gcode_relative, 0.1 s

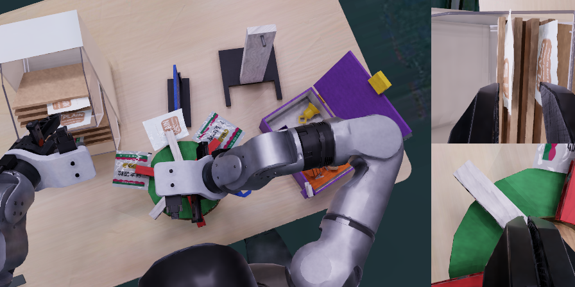R 199 7 149, 14 62 -78, 97 -24 -1, 0. L 332 126 248, 63 -44 -63, -67 9 -73, 19. Camera 93 -26 968, 19 -7 -98, -34 -94 0

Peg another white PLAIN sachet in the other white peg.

T2 G91 G1 X4.7 Y-3.1 Z-3.1 A0.2 B0.0 C0.0 S19.9
